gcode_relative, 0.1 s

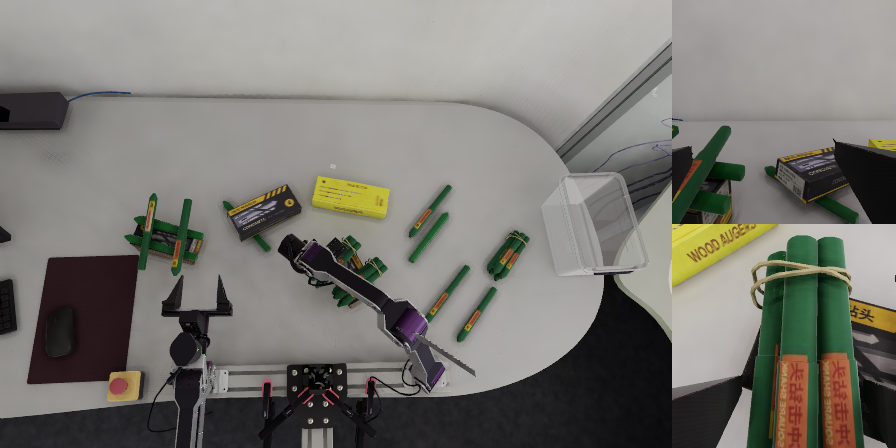R 305 -46 100, 29 -29 -91, -71 -70 0, 76. L 239 289 194, 100 -1 -3, -1 -100 1, 88. Camera -7 14 1301, 33 -6 -94, -2 -100 5

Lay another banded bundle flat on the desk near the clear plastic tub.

T1 G91 G1 X-0.1 Y0.1 Z0.4 A0.0 B0.0 C0.0 S76.4
